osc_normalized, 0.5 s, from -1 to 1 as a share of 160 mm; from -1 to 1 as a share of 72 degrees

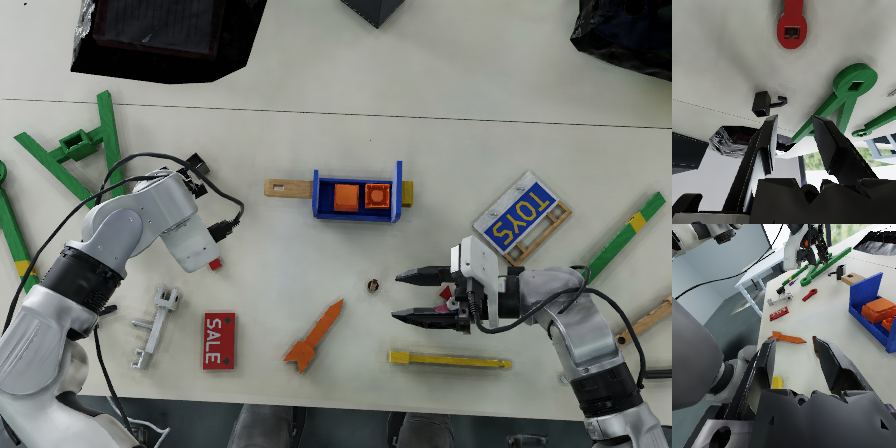R 245 -51 93, -5 96 -27, 92 -7 -39, 43. L 350 251 68, 33 26 -91, -59 81 1, 35. Camera 145 19 834, 24 2 -97, 10 -100 0

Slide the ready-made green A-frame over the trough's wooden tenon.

[0.000, 0.000, 0.000, 0.000, 0.000, 0.000, -0.07, -0.099, 0.572, -0.050, 0.063, -0.079, 0.202, 0.16]
